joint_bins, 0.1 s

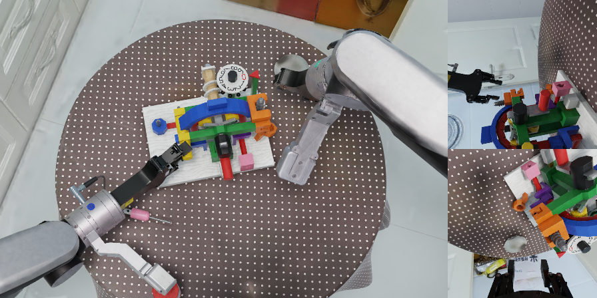R joints 89 36 -95 -82 -18 -23 61, 533 -94 172, 30 21 -93, 20 94 28, 37. L joints -35 58 81 -102 41 10 22, 434 81 122, 70 -70 -13, -4 15 -99, 16. Camera 123 -6 1075, 32 2 -95, 6 -100 0

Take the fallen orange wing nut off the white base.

126 115 131 154 149 136 143 139 128 128 128 128 128 128 128 0
